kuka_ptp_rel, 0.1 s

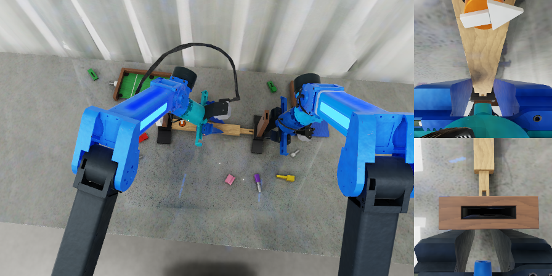R joints 2 145 100 -41 -25 96, 461 -167 21, 4 41 -91, 100 -8 0, 22. L joints -17 157 117 -36 43 72, 473 -27 27, -5 -71 -70, 100 -7 0, 28. Camera 138 -2 750, 38 2 -92, 4 -100 0

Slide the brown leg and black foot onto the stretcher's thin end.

R: PTP_REL {A1 0.10, A2 -0.03, A3 -0.04, A4 0.06, A5 -0.02, A6 0.08}
R: GRIP(21.7)
L: GRIP(17.1)
